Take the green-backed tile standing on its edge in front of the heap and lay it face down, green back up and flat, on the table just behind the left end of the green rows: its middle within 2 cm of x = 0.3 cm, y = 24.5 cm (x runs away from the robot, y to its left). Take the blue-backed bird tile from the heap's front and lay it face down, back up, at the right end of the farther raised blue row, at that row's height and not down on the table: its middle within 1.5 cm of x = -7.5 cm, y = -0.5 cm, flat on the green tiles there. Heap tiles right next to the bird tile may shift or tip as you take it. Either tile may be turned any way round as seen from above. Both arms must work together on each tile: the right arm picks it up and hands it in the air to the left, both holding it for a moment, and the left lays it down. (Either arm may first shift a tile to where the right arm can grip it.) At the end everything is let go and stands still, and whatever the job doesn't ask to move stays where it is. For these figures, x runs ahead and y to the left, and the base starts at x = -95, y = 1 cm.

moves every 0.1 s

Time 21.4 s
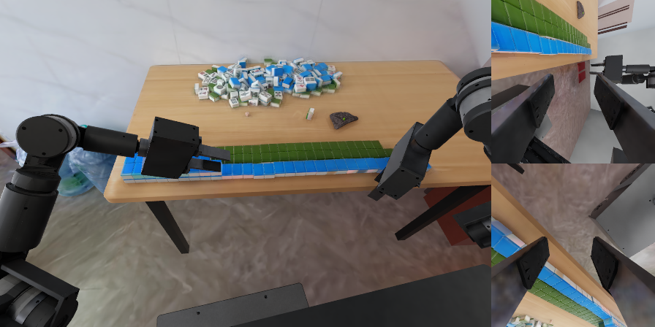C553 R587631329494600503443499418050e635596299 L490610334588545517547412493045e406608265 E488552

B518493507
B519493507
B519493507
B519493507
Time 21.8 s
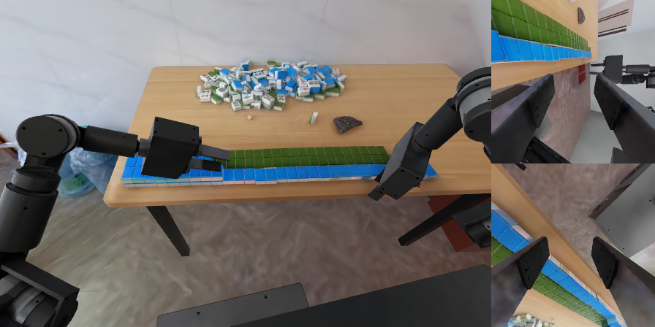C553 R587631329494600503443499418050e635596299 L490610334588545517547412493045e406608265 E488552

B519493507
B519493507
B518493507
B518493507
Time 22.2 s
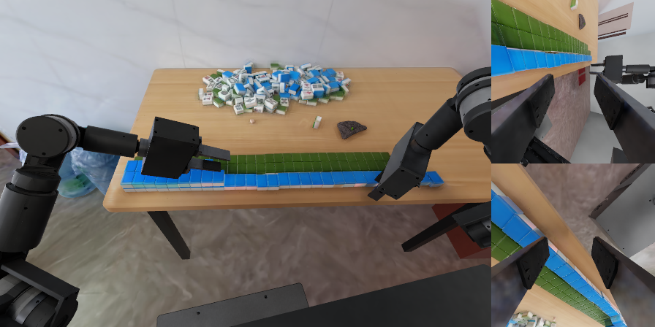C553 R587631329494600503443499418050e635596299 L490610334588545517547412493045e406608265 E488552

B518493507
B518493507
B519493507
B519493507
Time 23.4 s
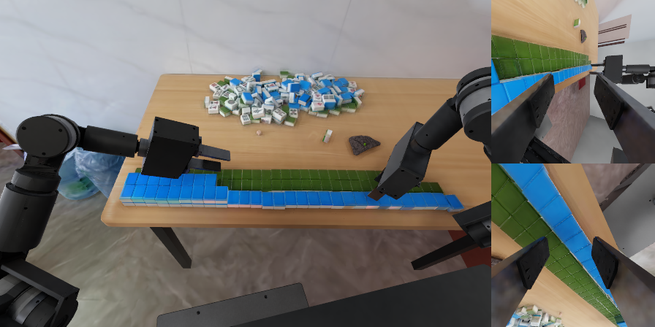C553 R587631329494600503443499418050e635596299 L490610334588545517547412493045e406608265 E488552

B519493507
B519493506
B518493507
B518493507
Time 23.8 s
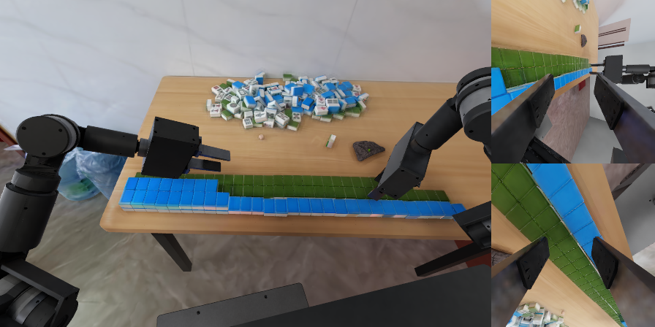C553 R587631329494600503443499418050e635596299 L490610334588545517547412493045e406608265 E488552

B518493507
B518493507
B518493507
B519493507
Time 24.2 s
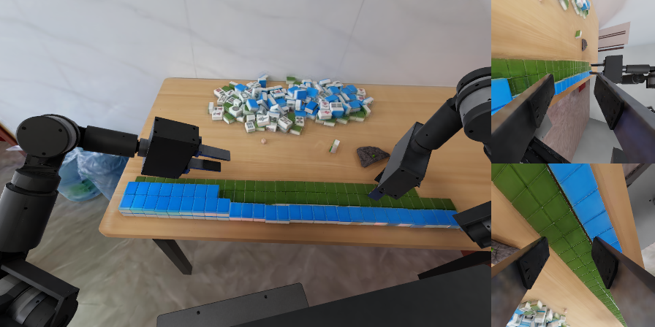C553 R587631329494600503443499418050e635596299 L490610334588545517547412493045e406608265 E488552

B519493507
B519493507
B519493507
B518493507
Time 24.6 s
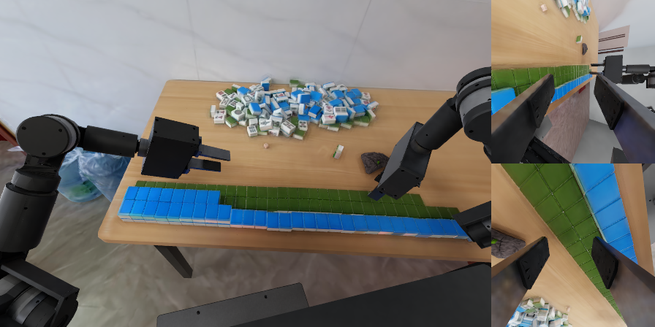C553 R587631329494600503443499418050e635596299 L490610334588545517547412493045e406608265 E488552

B518493507
B518493507
B518493507
B518493507
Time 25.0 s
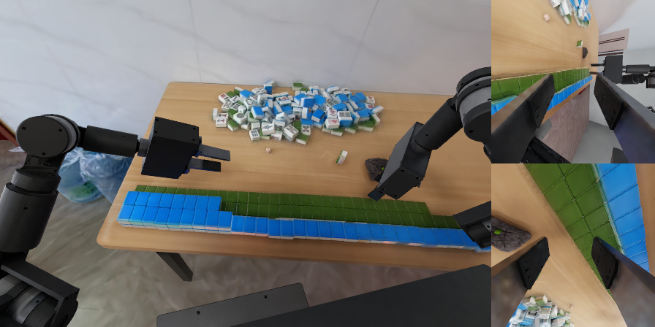C553 R587631329494600503443499418050e635596299 L490610334588545517547412493045e406608265 E488552

B518493507
B518493507
B519493507
B519493507
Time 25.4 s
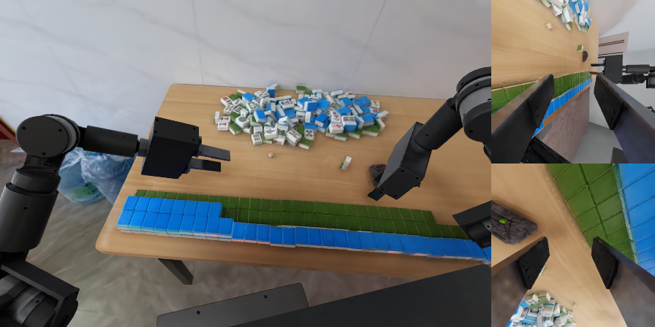C553 R587631329494600503443499418050e635596299 L490610334588545517547412493045e406608265 E488552

B519493507
B519493507
B518493507
B518493507
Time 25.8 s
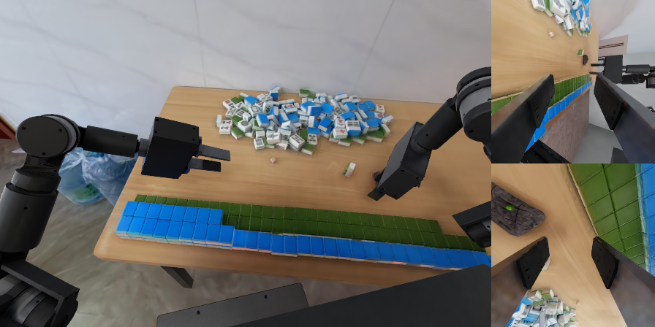C553 R587631329494600503443499418050e635596299 L490610334588545517547412493045e406608265 E488552

B518493507
B518493507
B518493507
B518493507
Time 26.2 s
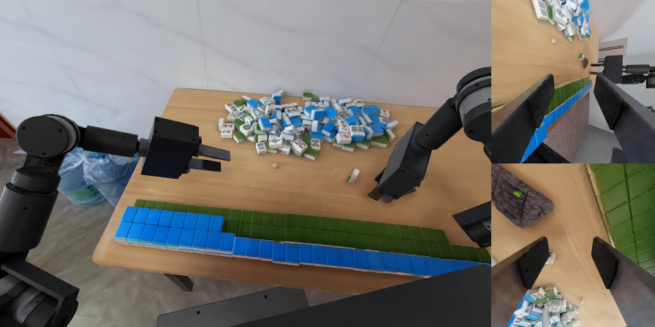C553 R587631329494600503443499418050e635596299 L490610334588545517547412493045e406608265 E488552

B519493507
B519493507
B519493507
B519493507
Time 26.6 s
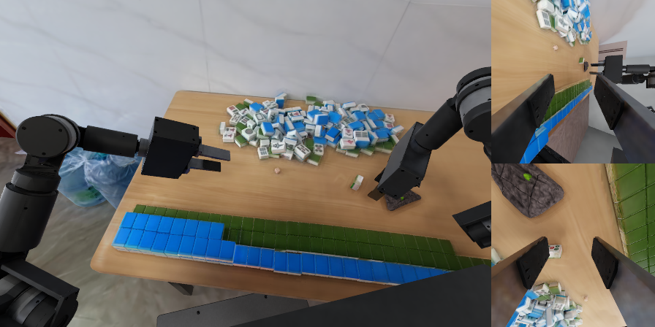C553 R587631329494600503443499418050e635596299 L490610334588545517547412493045e406608265 E488552

B518494507
B518494507
B518494507
B519494507
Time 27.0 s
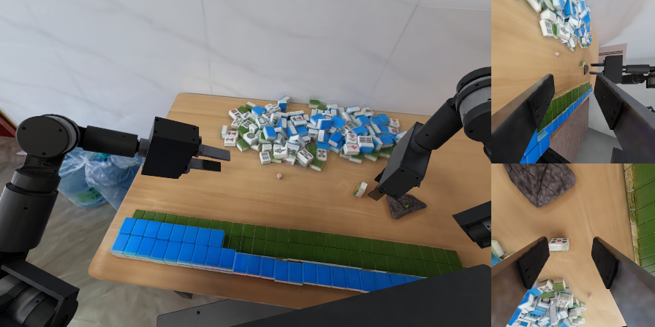C553 R587631329494600503443499418050e635596299 L490610334588545517547412493045e406608265 E488552

B519494507
B514496505
B510497503
B505499501
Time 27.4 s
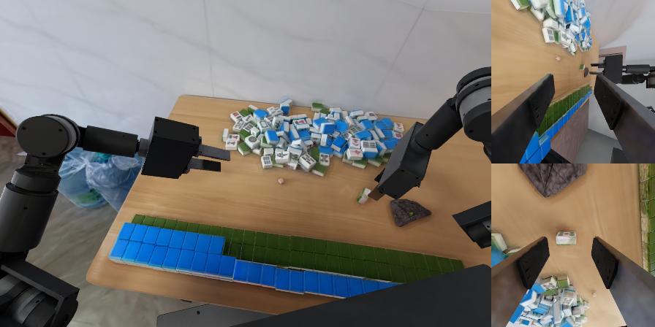C553 R587631329494600503443499418050e635597299 L490610334588545517547412493045e406608265 E488552

hold
hold
hold
R499505502
R499511504
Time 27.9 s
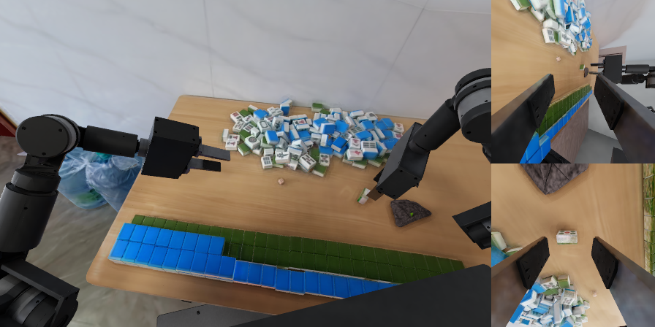C553 R587632330494600503444499417050e635597298 L490610334588545517547412493045e406608265 E488552

R498520506500499500500
R498526508500498500500
R498523505
R499519502
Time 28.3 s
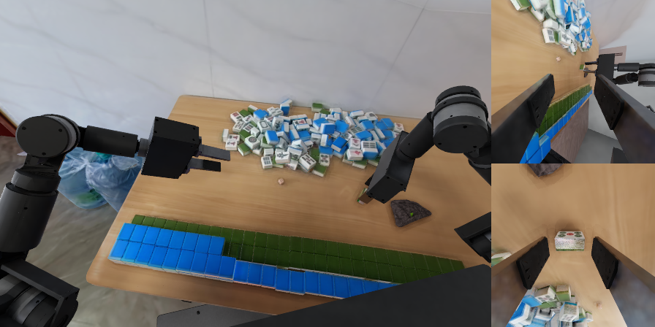C553 R586641332494600503445499416050e636599296 L490610334588545517547412493045e406608265 E488552

R499514501
R500510501
R500505500500500500495
R500501500500500500495
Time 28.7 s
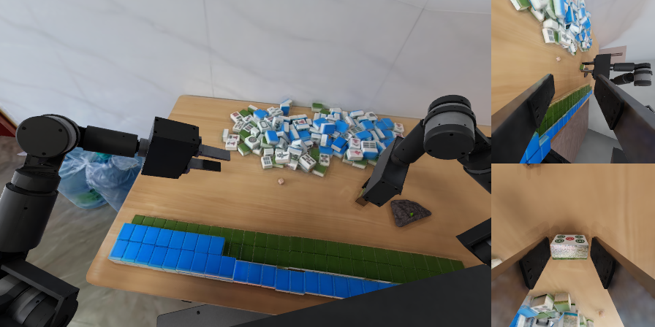C553 R586645333494600503445499417046e636601294 L490610334588545517547412493045e406608265 E488552

R500500500500500500493
R500500500500500500493
R500500500500500500493
R500500500500500500493
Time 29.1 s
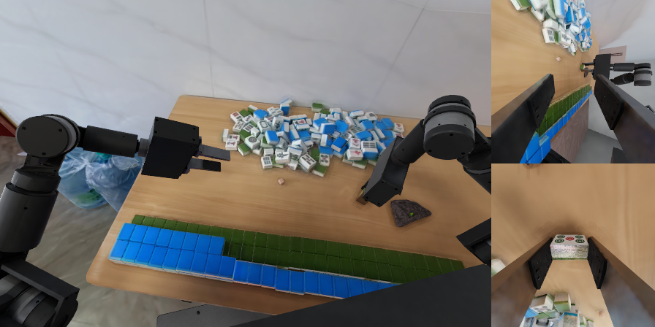C553 R586646333494600503445499417037e636601294 L490610334588545517547412493045e406608265 E488552

R500499500500500500493
R500500500500500500493
R500500500500500500495
R500499500500500500495
